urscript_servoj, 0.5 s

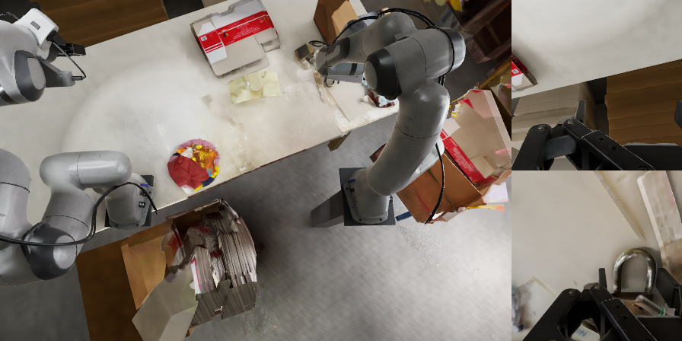R joints 35 22 -21 -139 19 158 5, 478 -377 22, 0 0 -100, 15 99 0, 54. L joints 2 -64 9 -160 4 126 4, 350 537 418, 50 1 -86, -2 100 -1, 88. Camera -247 -8 1247, 25 -2 -97, -2 -100 1
servoj([0.6126, 0.3775, -0.3625, -2.4187, 0.3280, 2.7587, 0.0877]) # right
rq_move(97) # right
servoj([0.0363, -1.1110, 0.1501, -2.7839, 0.0703, 2.2036, 0.0744]) # left
rq_move(0) # left

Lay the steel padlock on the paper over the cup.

servoj([0.6073, 0.3996, -0.3551, -2.4003, 0.3308, 2.7602, 0.0866]) # right
rq_move(99) # right
